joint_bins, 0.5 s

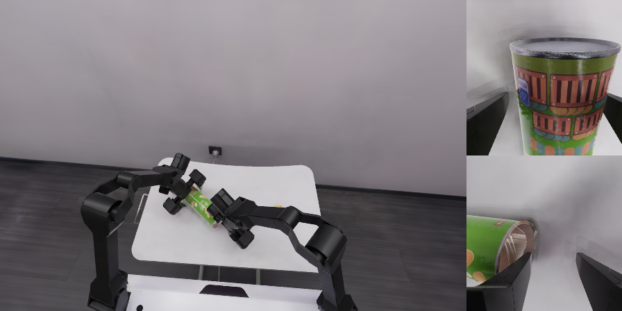R joints 50 117 65 -19 0 90, 267 14 38, 21 26 -94, -60 -73 -33, 42. L joints -16 119 67 -21 11 -67, 386 158 31, 21 -26 -94, 72 -61 33, 86. Camera -69 -21 890, 62 2 -78, 5 -100 1

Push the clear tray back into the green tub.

128 99 125 103 128 128 126 132 98 126 99 129 132 255
